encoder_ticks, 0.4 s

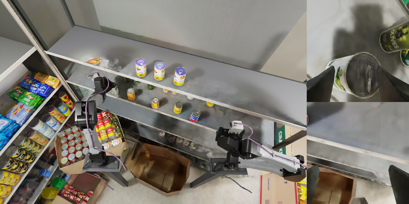R joints 71 28 33 -69 61 60, 156 -357 149, 90 -8 -43, -9 -100 0, 87. L joints 5 113 70 17 1 -35, 549 420 99, 90 5 -44, 30 -80 52, 52. Camera -242 69 1100, 54 1 -84, 2 -100 0
2856,2363,2428,1265,2741,2729,87,2103,3336,2844,2245,2063,1649,52

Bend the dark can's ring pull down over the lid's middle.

2856,2363,2428,1265,2741,2729,87,2103,3336,2840,2243,2061,1649,12
